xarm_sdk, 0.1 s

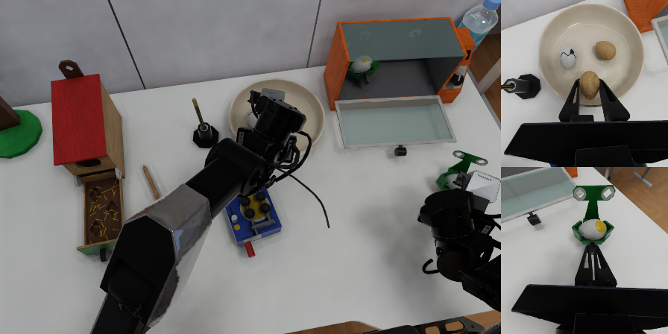R 258 -371 45, 65 -54 -53, -60 -79 8, 8. L 451 -56 52, 65 -26 -71, -37 -93 0, 34. Camera 82 49 673, 44 -8 -89, -18 -98 0
right.set_servo_cartesian([257.6, -370.8, 45.3, 171.8, -57.5, -30.2])
right.set_gripper_position(69)
left.set_servo_cartesian([451.4, -55.6, 51.8, -179.9, -44.5, -22.0])
left.set_gripper_position(294)

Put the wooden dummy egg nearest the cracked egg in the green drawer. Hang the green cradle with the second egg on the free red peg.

right.set_servo_cartesian([309.0, -373.4, 83.4, 159.7, -58.9, -11.0])
right.set_gripper_position(0)
left.set_servo_cartesian([439.8, -17.4, 75.9, -180.1, -45.0, -22.9])
left.set_gripper_position(231)
